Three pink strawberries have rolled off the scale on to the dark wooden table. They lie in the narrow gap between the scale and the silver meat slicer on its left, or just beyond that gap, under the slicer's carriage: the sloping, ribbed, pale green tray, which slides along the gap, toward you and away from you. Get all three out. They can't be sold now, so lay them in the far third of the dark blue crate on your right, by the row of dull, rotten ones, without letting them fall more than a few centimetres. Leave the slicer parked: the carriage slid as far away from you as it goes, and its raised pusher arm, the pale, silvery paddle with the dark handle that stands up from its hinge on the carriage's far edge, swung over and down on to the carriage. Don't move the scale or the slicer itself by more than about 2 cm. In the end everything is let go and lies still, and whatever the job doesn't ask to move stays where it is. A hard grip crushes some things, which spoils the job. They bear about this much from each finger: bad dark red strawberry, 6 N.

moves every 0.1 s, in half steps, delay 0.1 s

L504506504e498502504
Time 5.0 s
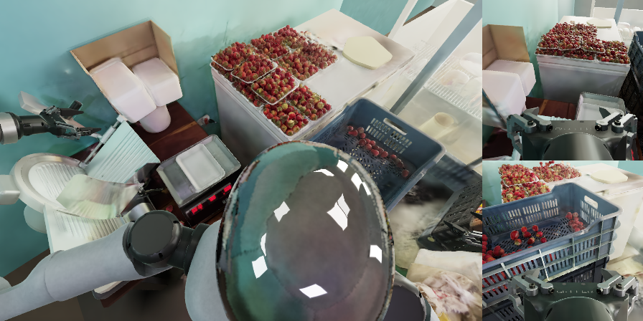C560 R668679303475559577596504528102e621648185 L386639366554558561575499434102e376623242

L516520514498504498500e494506517
L535542530494510497500e488510536
L555562546491514495500e482514556
L572578554489518495500e480518571
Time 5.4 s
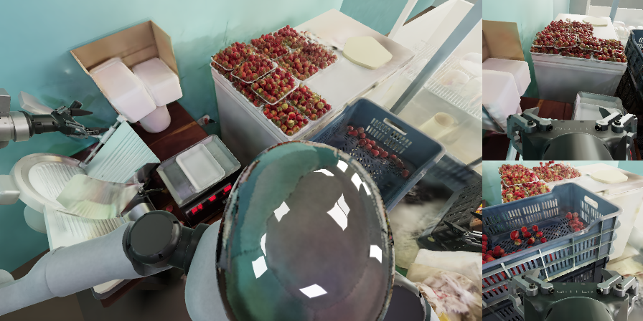C560 R668679303475559577596504528102e621648185 L391646371558559556572496431102e374624247

L593592560486522498500e481518589
L613600562484526500500e483516604
L629608556482530502500e488512616
L640614547483534506500e498504627
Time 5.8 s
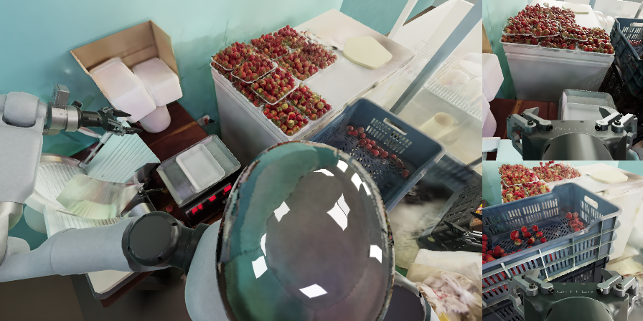C560 R668679303475559577596504528102e621648185 L412665383566564539559487420102e371627266

L645614537483536512500e507496634
L643614523482538520500e519486639
L636614509485540526500e532474641
L618612497487540530500e543464638
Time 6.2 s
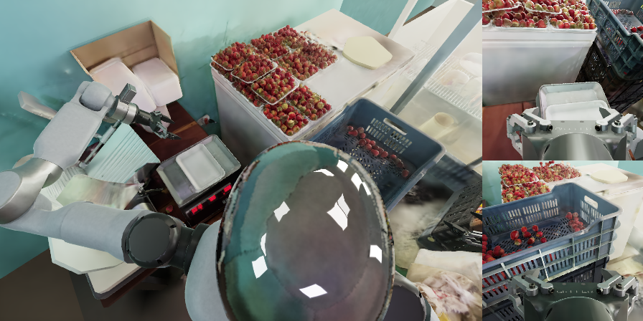C560 R668679303475559577596504528102e621648185 L442689391566574513538482409102e374625293

L589608486490540535500e556448631
L557596488495538543500e568434621
L527586491497536547500e576428608
L496572496499534548500e585422595
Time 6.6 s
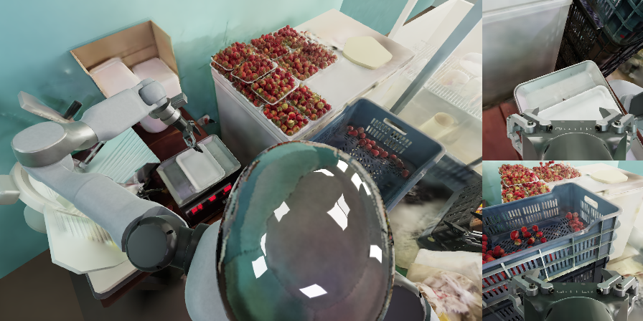C560 R668679303475559577596504528102e621648185 L460711389543590492515484403102e386614320

L465554508505530550500e589418577
L440534521510526551500e591416560
L425514528509524549500e592418548
L414494538511522547500e590422534
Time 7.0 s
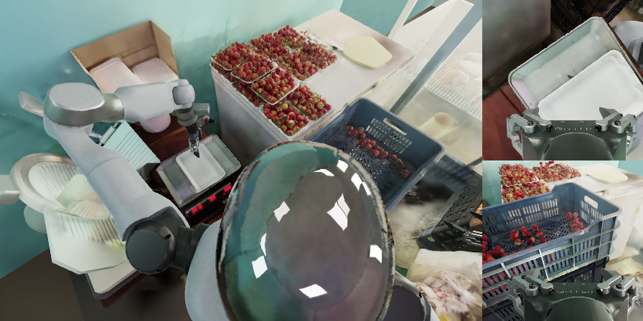C560 R668679303475559577596504528102e621648185 L454721390511599489500489401102e402600335

L408476546513518545500e585428521
L415462548512514539500e578436512
L422458545512512533500e565446505
L434458539511508527500e552458500
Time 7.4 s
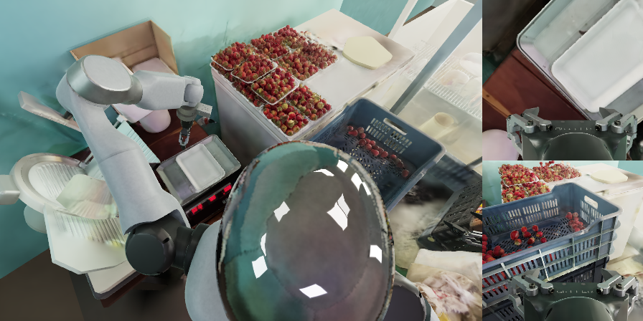C560 R668679303475559577596504528102e621648185 L435716400475597500488496401102e421584340

L453464529508506521500e538470498
L472476517505504511500e522482498
L489490507e508492499
L496496500
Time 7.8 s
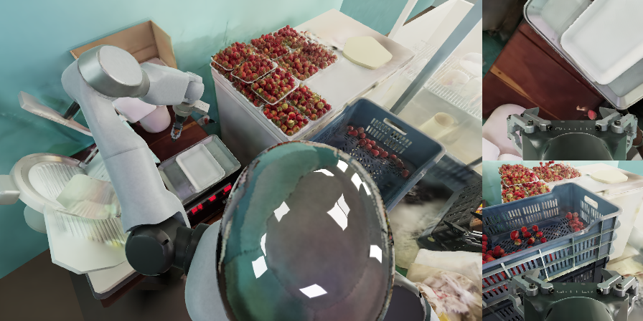C560 R668679303475559577596504528102e621648185 L427710405464593506484500401102e428578340

hold
hold
hold
L488504497500494502460
L477510492498490504460
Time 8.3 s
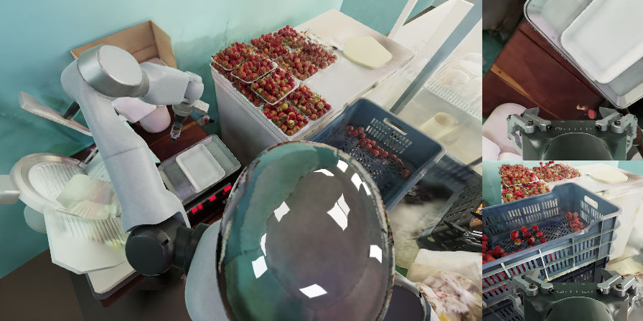C560 R668679303475559577596504528102e621648185 L427710405464593506484500401097e429578340

L444522484499476510460
L419532477498466514478e523524524
L396542471498458518490e528534531
L382542473498454522500
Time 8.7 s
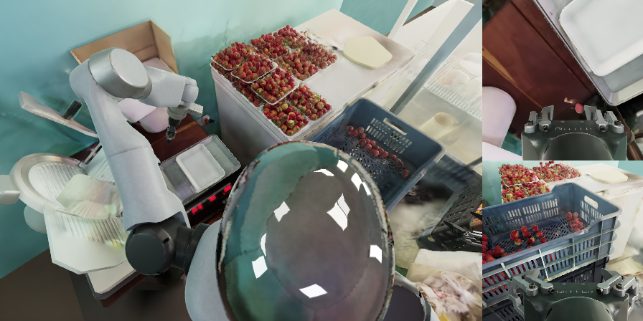C560 R668679303475559577596504528102e621648185 L415715401457590496504498400053e430582343

L384554472498456520500
L392562473500460516500
L417574477499474510500e518570532
L436582483501486506500e528566531
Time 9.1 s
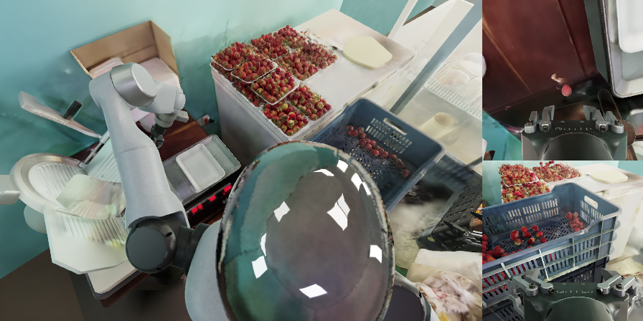C560 R668679303475559577596504528102e621648185 L393727394450584481533499406052e431595350

L453572491501498506500
L465560492
L481542494
L488528497e526522513
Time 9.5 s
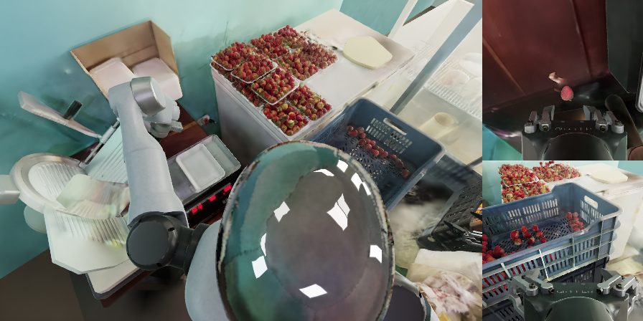C560 R668679303475559577596504528102e621648185 L384741392448583480536500407052e434606354

L494512501e529510511
L492500503
hold
hold
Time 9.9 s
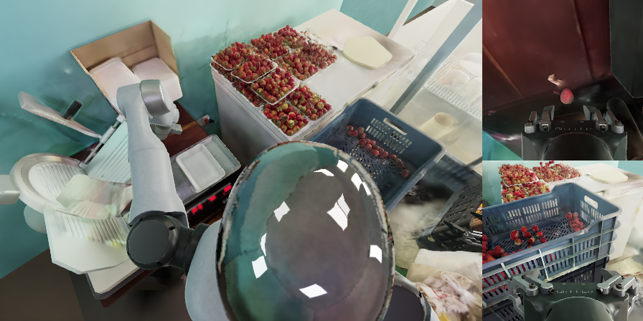C560 R668679303475559577596504528102e621648185 L384744391448583480536500407052e436608355

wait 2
R490498505500498500495 L494508499
R483494512500496500495 L489516495
R461486526500492500495 L481532492500498500495
R444480538502490500495e510464497 L473546489500498500495e513542509
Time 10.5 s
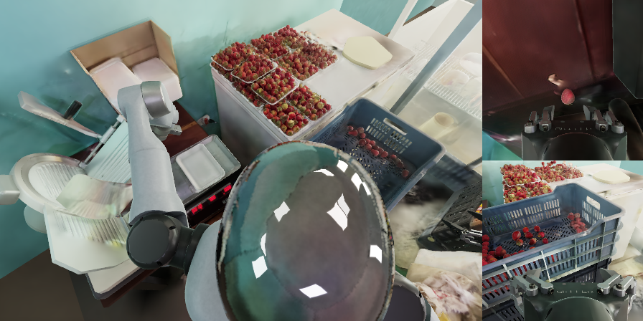C560 R665678305474559576595504530098e621648185 L382746391448583480536500407051e436610356

R425472548502486498495e514458498 L468552487500500500495e515548510
R417478547498482498495 L463546490498502502495
R409472554500482498495 L471540493500500500495
R414470556502482498495 L475534495500500500495
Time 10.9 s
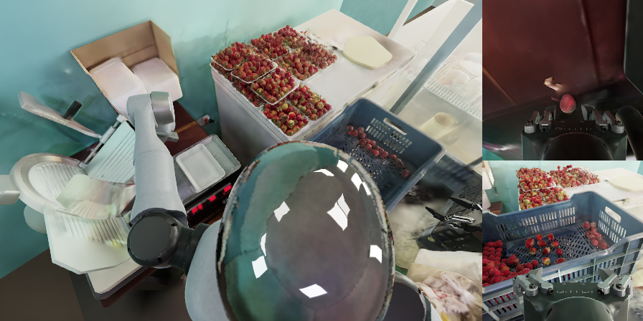C560 R651673314467559574592503539093e624642186 L376756388448583479536499407044e437619357

R412468556502482498495e528472521 L486524498500500500495
R414470556502482498495e533466525 L490514499500500500495
R411474552500482498495 L494506501502498500495e512508503
R413474552500484498495 L498502500502498500495e517504504
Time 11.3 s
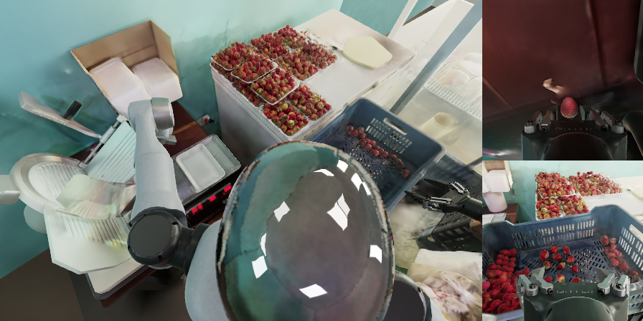C560 R633667326459558570587502549086e629638190 L374761388448583479536499407038e436624357

R411472552500482498495 L496498500500502500495
R411472552502482498495e539470546 L500500500498502500495
R411476550502482498495e537468548 L500500498498500500495
R408484544500482498495 L500500500500500500495
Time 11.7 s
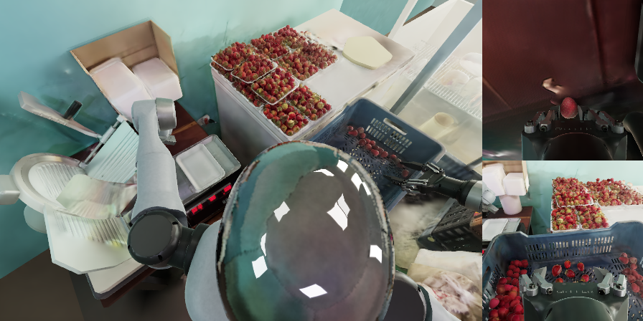C560 R616661337452558566581501558080e637635199 L373761388449583479536499407032e438624357

R408486542500484498495 L498500500500500500495
R408488538500484498495 L500500498500500500495
R405494534500484500495 L500500500500500500495
R405496532500484500495 L500500500500500500495e514502502
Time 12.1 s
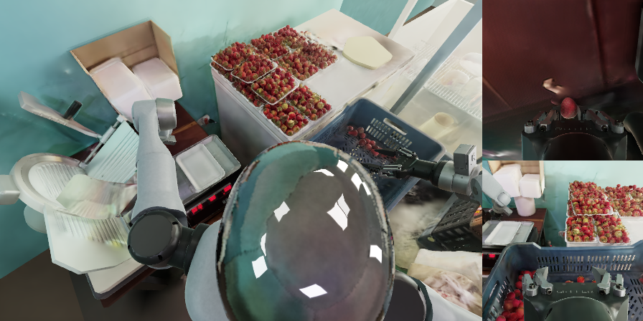C560 R598658345446558561575500567074e644631210 L373761388449583479536499407028e438624357

R405502529500484498495 L500500500500500500509e517502504
R402504527500486498495
R400508521498486498495
R399512517498484498495
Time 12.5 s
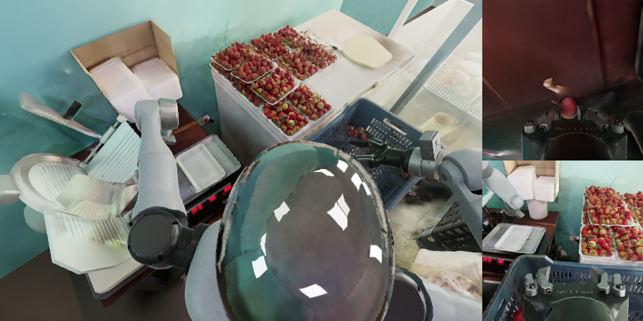C560 R579658352441558556568500573068e649627223 L373761388448583479536499407027e440624358

R399518515500484498495 L506488501
R397522513500486498495 L513476505
R394524509498486498495 L532446515
R394526508498486498495 L544424519
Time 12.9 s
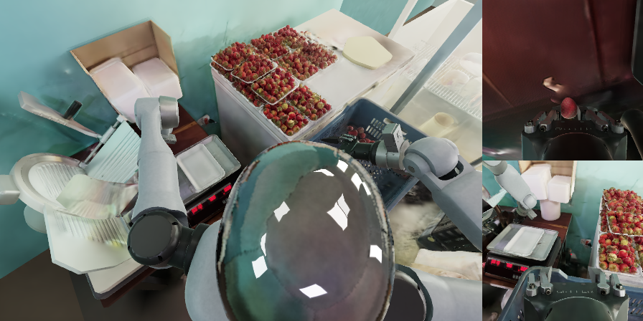C560 R559661356436559550561499579062e652622240 L375757388449583479536499407027e441621358

R396526505498486498495 L563410527504498496500
R396528503498486500495 L575406526505496491500
R396528505498488500495 L588408529506492485500e536410484
R398532505498488498495 L594416530508490479500e532416480
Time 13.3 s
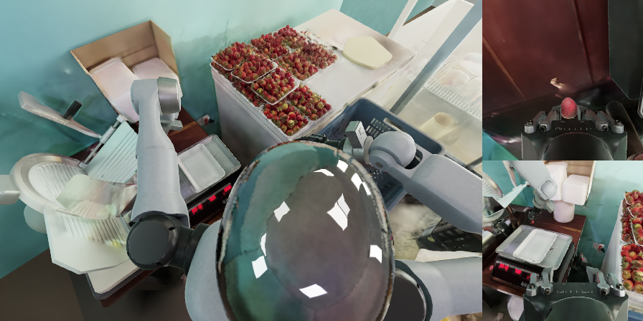C560 R538665359433560544554499584056e651619259 L389740394453586481538500408027e446604356

R398532503498488498500e472466608 L592420528508490479500
R400532505498490500500e463462607 L593422522508488479500
R404536506500492498500 L597432506507484475500
R404538504500492498500 L600438493505478473500
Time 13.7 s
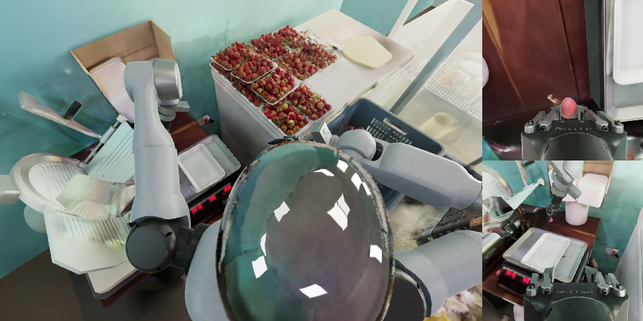C560 R517671360430560539549500587052e645614280 L409724399469593482546498411027e449589352

R401540501498492498500 L595446469499472472500
R403540500498494500500e436490597 L594454456497470470500
R403540500e430492592 L594462441495464468500e495452468
R407546500500496498500 L597468429492462467500e501454468
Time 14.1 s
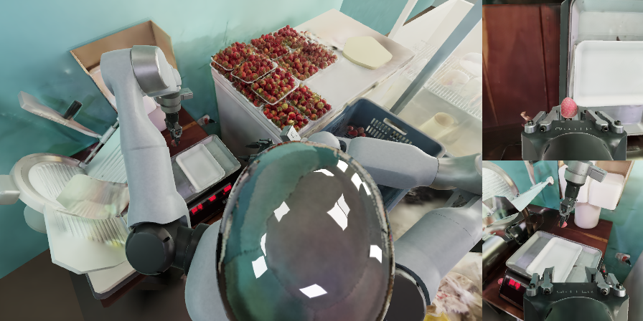C560 R497679361429560536545500589052e634614300 L429713393494597478562487423027e445577345

R411542500 L588468424493462469500
R418540501498496500500 L590468422491460469500
R432530501 L584472424491464469500e492462467
R446524502500498500500e448502540 L581474429493466471500e509464471
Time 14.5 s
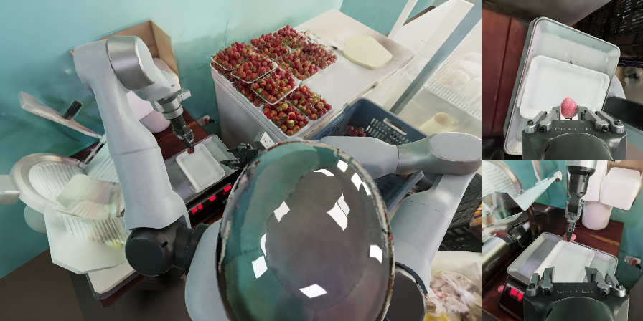C560 R480687361428561534543500590052e621617315 L449707379524594476575466444027e441569338

R464514502e463492526 L560478441494472479500
R480512500 L547482453494478483500
R492506503 L533488470497486488500e517488492
R496502500 L520494480497492492500e530492499
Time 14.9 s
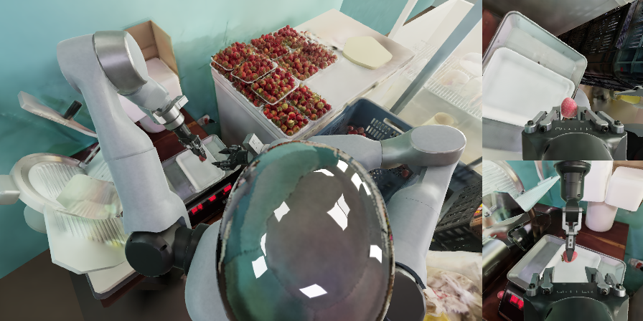C560 R474690362428560534543500590052e614617320 L462703368543588478578452460027e441564333

L507498491
hold
hold
hold
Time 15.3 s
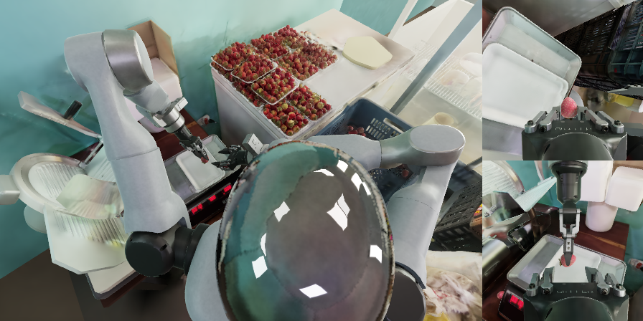C560 R474690362428560534543500590052e613617320 L464702366545586478578450462027e444563333

R494506503
R489512505
R475524511
R466532516
R460538518500498498495
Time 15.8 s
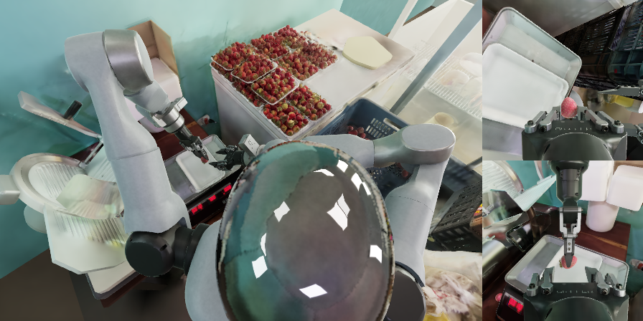C560 R470693363428560534543500590052e610619323 L463702366545586479578450462027e444563333

R460538520500498498495
R468532520500500500495
R473526515500500500495
R483518510500500500495e475498511
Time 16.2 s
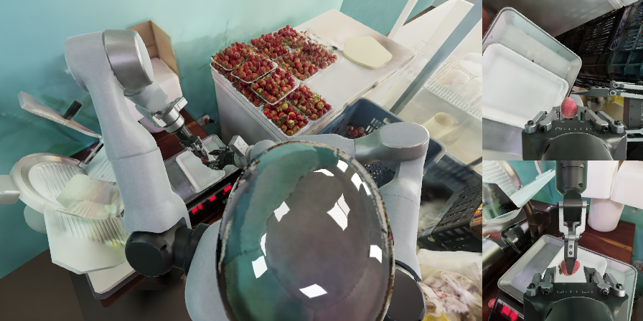C560 R463700367428561533542500591047e602623327 L463702366545586479578450462027e444563333

R487510505500500500495e481492508
R496506502500500500495
R498502502500500500495
R502502502500500500495
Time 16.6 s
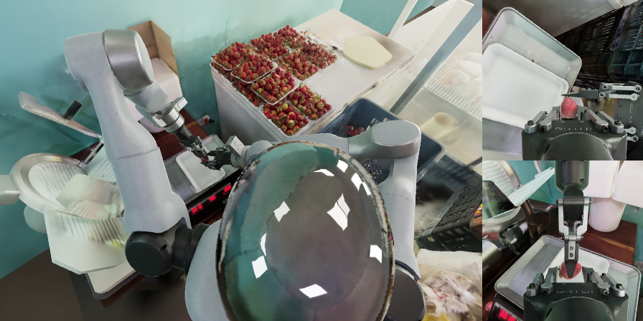C560 R460701368428561533542500591040e599623328 L463702366545586479578450462027e444563333

R502500500500500500495
R502500500500500500495
R500500500500500500495
R500500500500500500495
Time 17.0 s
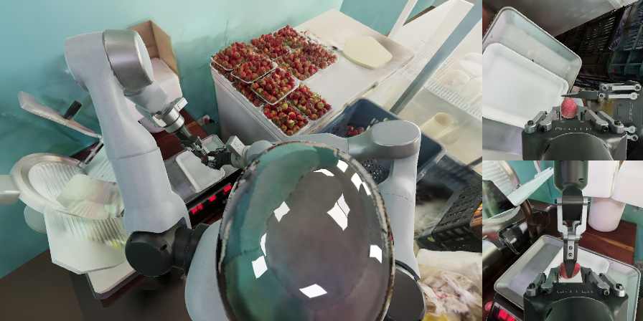C560 R460702368428561534542500591035e599623328 L463702366545586479578450462027e444563333

R500500500500500500495
R500500500500500500495
R500500500500500500495
R500500500500500500509
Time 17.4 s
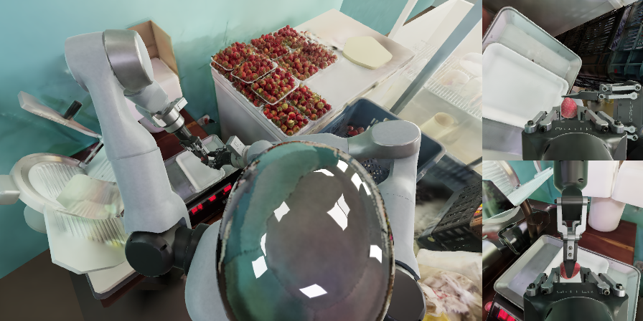C560 R460702368428561534542500591032e599623328 L463702366545586479578450462027e444563333

L500500500500500500524
L500500500500500500524
L500500500500500500517
L500500500500500500505
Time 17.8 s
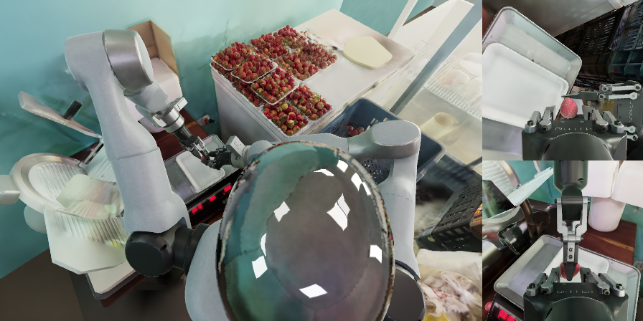C560 R460702368428561534542500591032e599623328 L463702366545586479578450462046e444563333

hold
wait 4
L494488503
L487476505
L468446518502500502500
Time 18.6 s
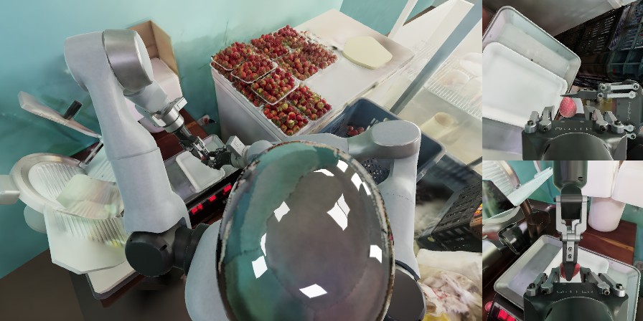C560 R460702368428561534542500591032e599623328 L463701366546586478577449462051e444562332

L453424527e515472472
R511492495 L427418548513506509500e519470470
R521482490 L406424561520512518500
R548460481 L399422567524514519500
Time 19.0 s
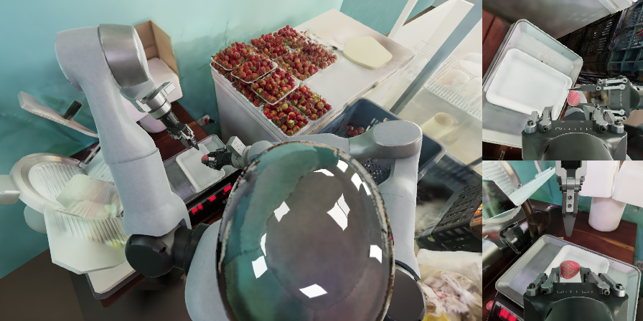C560 R462701367428561533542500591032e601622327 L451687372541589480578454457051e446558327

R569442470 L399426569526516519500
R595430471500506498500 L397428570524516519500
R610426472500510498500 L397428570524516519500
R619428483500514496500 L393434566524514519500e463492476
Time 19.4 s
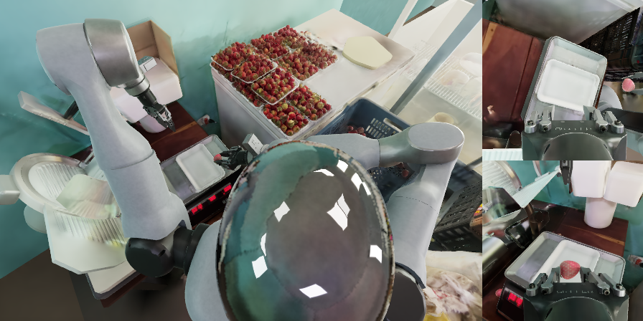C560 R478690362430562535545500590032e615614318 L430672385526596492577474441051e444554322

R624434491497516494500 L390438558522512518500e453496477
R626434496498518496500 L389446552520510516507
R627436498498518496500 L384452547518510516507
R627444502497520494500e563456380 L377462536516508514505
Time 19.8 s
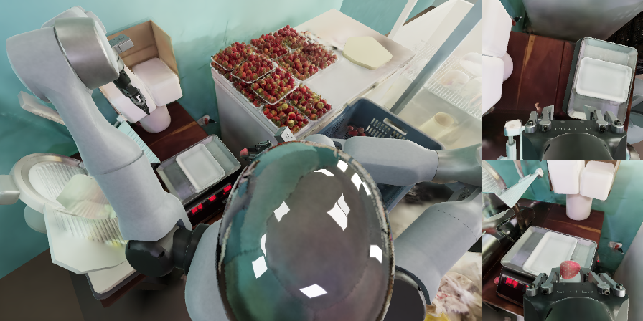C560 R504678360437566541555501584032e633605298 L408661396513599504573493432055e437553319

R627448506497524494500e549458380 L374466530513504513500
R630460512495526494500 L372474522511502513500e437524499
R631466518493526495500 L367482517509502513500e434530501
R632476528493530495500e521482411 L366490511507500511500
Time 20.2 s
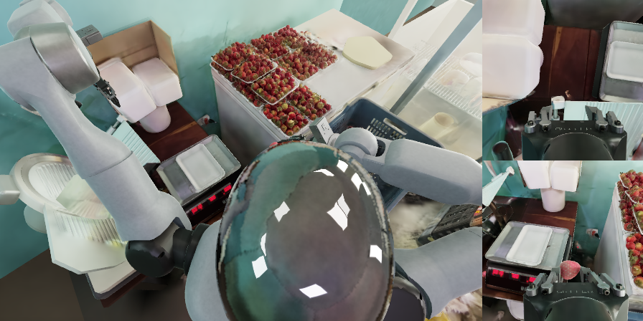C560 R530669361447570548568501573032e644599275 L382655401504599511570506429058e427558319

R631482536493532495500e510476426 L360492507505498511500
R635494540489534493500 L368494504505498510500
R636500546489536493500 L376494503505498510500
R636506552489538493500 L398492503503498510500
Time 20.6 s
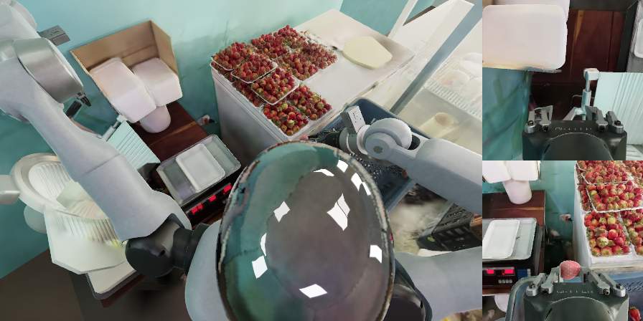C560 R557667368462576553583502556032e646596262 L355654401497599515569512429058e415567322

R634512552489538493500e481446490 L416494503503498508500
R633522554489536491500 L446494504503498506500
R629528554489534491500 L464496502
R618542553489530495500 L484498502
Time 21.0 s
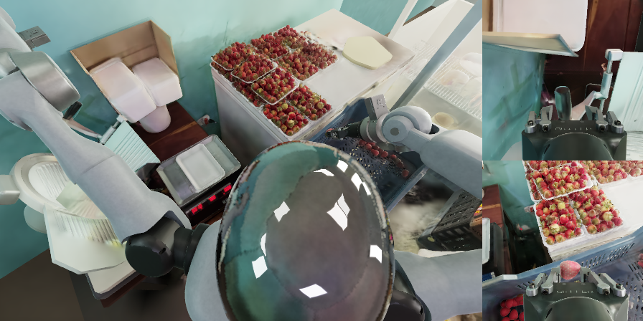C560 R584671378480582554595502533032e644590261 L341654401493598516570516430058e409574324

R611554554489526495500e473464547 L492500501
R603570557492524497500e467462562
R601574559493522495500
R593590558492518497500
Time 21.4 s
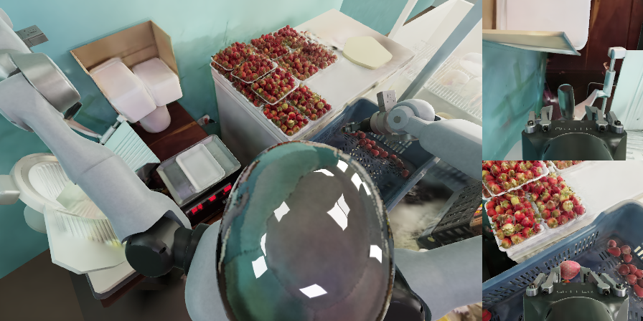C560 R605683389491585551599501515032e639586271 L340653402492598516570517430058e408575325

R581598562492514499500e472514590
R577596558494514499500e467516588
R574590552496512496500
R559574542496510496500
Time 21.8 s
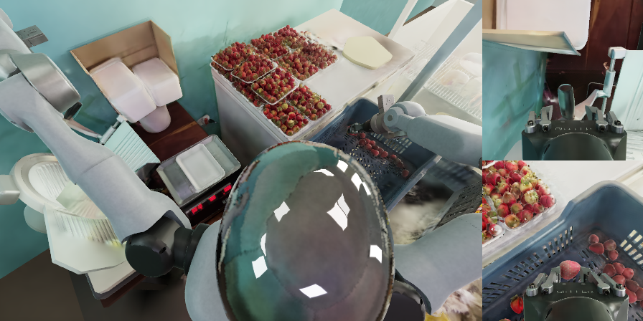C560 R620702401496588548600501505032e635589286 L339654402492598516570517430058e408575325

R548560535498508498500
R529536527e476512541
R520522516500504500500e475498533
R511508509
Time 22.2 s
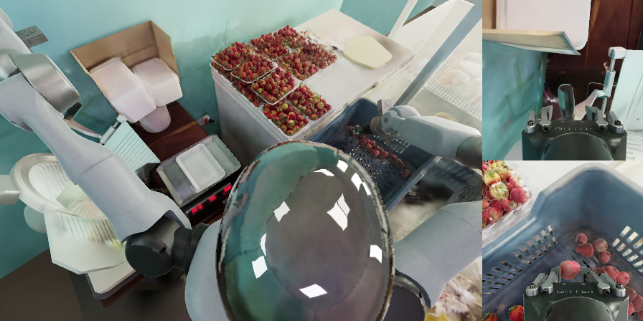C560 R628713407499588547600501501032e632595296 L339654402492598516570517430058e408575325

R505500506
hold
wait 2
R500506500 L500508502
R500512500 L498516502
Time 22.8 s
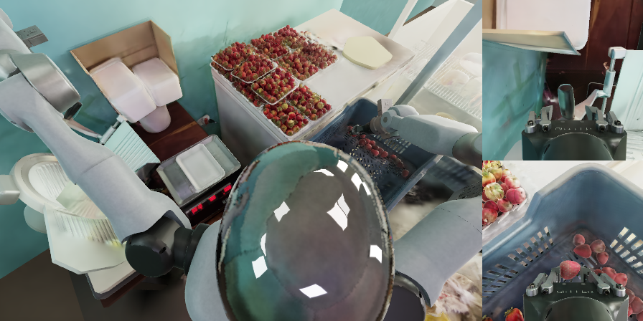C560 R629713408500588547600500500032e630594298 L339654402492598516570517430058e408575325

R500530500 L497536506
R500542500498498498500e486514524 L497552508
R500548498e487516526 L497562508
R502546500 L497562510
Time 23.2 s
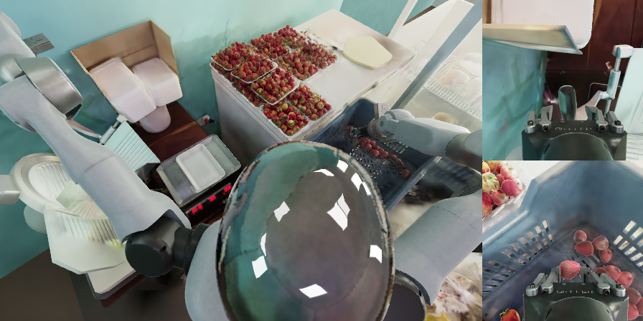C560 R629719408500589546600500501032e629597300 L338661403492598516570517430058e407578326

R502540498 L497560510
R502534498 L497558510500502500500
R500522500 L497550508500502500495
R500514502 L499540508500502500495
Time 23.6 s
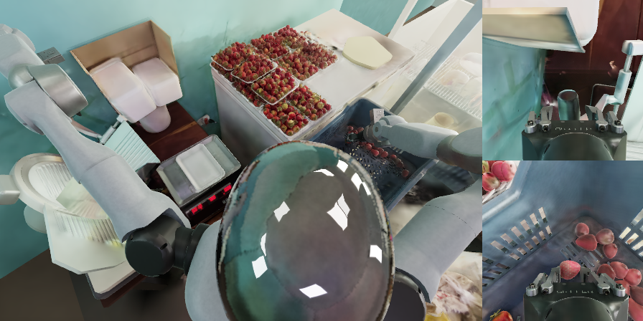C560 R629727408500589546600500500032e628601303 L337673405492598516569517430057e405583329

R500506502500500500519 L499526506500500500495
R500500502500500500519 L499514506500500500495
R498498502500500500513 L498506504500500500495
L498500502502500500495
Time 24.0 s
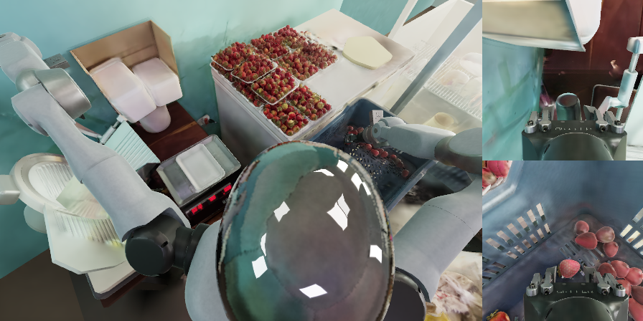C560 R630728408500589546600500500048e628602304 L337679406492598516569517429051e405586330

L500498502502500500495
L500500502500500500495
R500484500 L500500500500500500495
R500468500 L500500500500500500495
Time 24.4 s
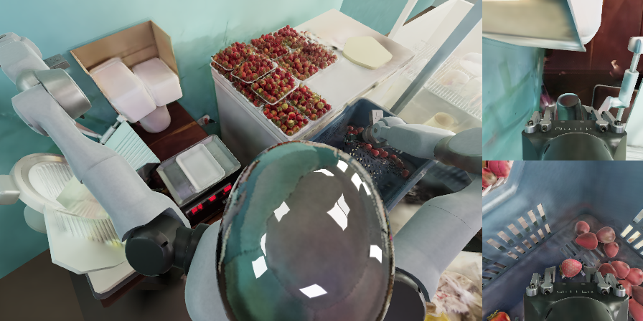C560 R629728408500589545600500501050e628601304 L337679406492598516569517430044e405587331

R500436502e494454485 L502500502500500500495
R502414500e493442477 L500500502500500500495
R502426502 L500498500500500500495
R498450502 L500500500500500500495
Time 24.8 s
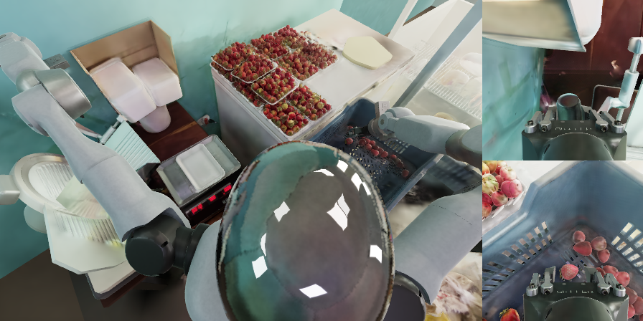C560 R630717408500589545600500500050e627594301 L337679406492598516569517430039e405587331

R500480496 L500500500500500500495
R502494496 L500500500500500500495
R502502496 L500500500500500500495
R502502496 L500500500500500500509
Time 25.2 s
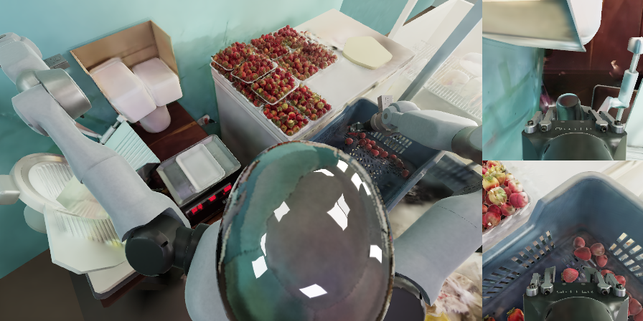C560 R629710409500589546600500501050e627590299 L337679406492598516569517430037e405587331

R504502496
R504502498
hold
hold
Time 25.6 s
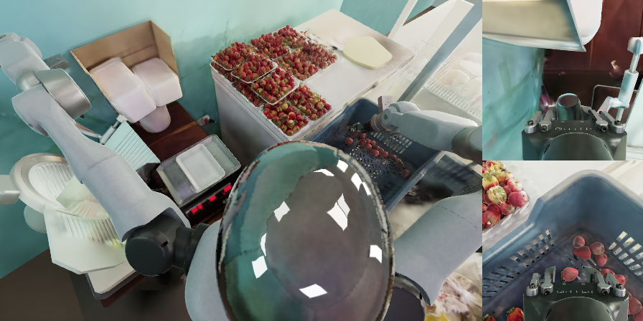C560 R629711408500589546600500501050e627590299 L337679406492598516569517430037e405587331

hold
L502496496500500500506
L503492492
L510480477498502496500
L514472466496502496500
L518464460494504497500
